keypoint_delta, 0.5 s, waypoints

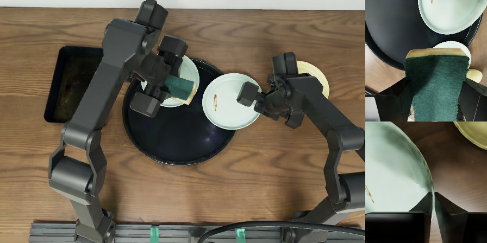R 233 842 330, -15 97 18, 90 21 -37, 2. L -25 677 325, 36 93 4, 41 -20 89, 38. Camera 900, 0 94 33, 100 0 0

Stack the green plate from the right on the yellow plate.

R403404424468475543456481545 L500500500484507466516492534
